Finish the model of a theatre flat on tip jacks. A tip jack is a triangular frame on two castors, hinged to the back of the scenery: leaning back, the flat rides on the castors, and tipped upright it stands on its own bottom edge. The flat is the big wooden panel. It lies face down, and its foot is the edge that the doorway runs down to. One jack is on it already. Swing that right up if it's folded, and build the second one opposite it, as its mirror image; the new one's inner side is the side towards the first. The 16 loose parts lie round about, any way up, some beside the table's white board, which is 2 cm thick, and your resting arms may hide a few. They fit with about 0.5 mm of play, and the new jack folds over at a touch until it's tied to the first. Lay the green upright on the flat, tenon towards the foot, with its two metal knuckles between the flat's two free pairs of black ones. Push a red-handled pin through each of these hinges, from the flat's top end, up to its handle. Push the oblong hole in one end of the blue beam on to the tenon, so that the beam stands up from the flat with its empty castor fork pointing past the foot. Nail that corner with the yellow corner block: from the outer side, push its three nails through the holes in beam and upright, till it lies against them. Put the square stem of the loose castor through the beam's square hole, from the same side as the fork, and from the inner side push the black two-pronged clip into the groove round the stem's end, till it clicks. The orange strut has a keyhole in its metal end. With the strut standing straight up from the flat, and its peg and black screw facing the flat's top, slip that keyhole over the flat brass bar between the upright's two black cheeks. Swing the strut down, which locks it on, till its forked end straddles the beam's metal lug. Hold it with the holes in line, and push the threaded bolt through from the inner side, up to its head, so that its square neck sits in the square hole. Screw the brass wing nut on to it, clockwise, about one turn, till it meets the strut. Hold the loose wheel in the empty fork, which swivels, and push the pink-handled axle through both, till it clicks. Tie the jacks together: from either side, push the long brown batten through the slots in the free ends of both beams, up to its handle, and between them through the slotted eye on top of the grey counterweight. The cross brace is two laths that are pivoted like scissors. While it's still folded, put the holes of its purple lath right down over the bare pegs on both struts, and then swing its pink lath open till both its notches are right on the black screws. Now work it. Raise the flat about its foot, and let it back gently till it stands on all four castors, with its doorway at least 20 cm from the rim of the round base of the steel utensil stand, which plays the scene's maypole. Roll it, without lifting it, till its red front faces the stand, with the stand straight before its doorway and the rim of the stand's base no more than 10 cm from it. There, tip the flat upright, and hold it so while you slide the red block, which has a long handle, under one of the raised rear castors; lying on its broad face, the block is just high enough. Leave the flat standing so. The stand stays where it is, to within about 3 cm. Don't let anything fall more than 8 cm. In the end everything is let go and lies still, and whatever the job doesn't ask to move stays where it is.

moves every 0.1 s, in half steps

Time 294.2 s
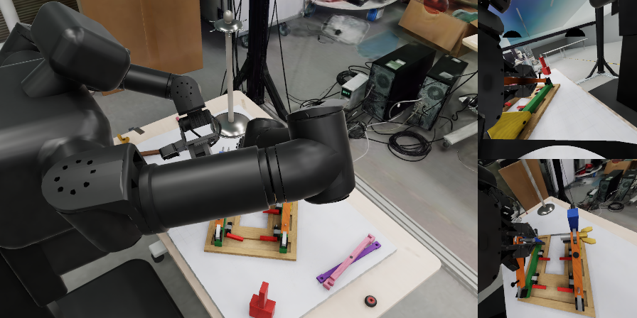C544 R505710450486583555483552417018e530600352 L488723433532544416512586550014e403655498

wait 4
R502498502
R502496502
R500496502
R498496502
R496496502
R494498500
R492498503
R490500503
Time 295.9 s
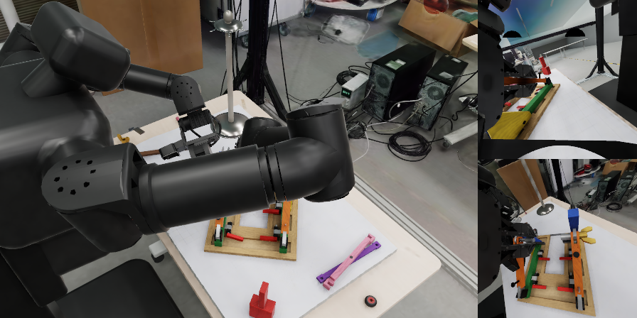C544 R504710450488583555482552417018e530600353 L488723433532545416512586550014e403655498

R478496506
R476496506
R474496506
R472496506
R470496506
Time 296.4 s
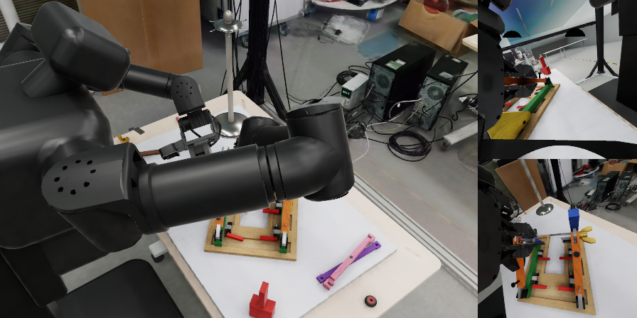C544 R504710450489583555482552417018e530600353 L488723433532545416512586550014e403655498

R468498506
R467498509
R469496508
R468496506502496504490
R468496506502496504490
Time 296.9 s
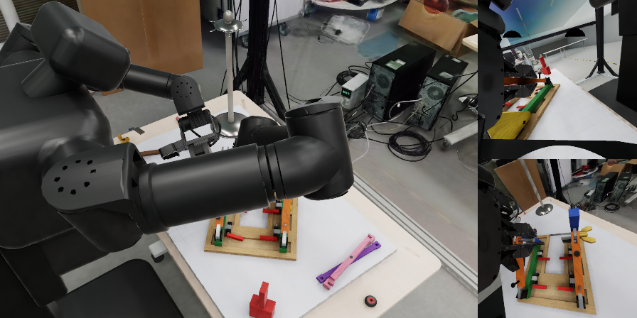C544 R504711450490583555482552417018e530600354 L488723434532545416512586550014e403655498

R468496506502494504490
R468496506502494504490
R468496506502494504490
R468496506502494504490
R468496506502494504490
R468496506502494504490
R468496506502494504490
R468496506502494504490
R468496506500494504490
R468496506500494504490
R470496506502494504490
R474496504502496506490
R476496504502496506490
R476496504502494504490
R478496504500494504490
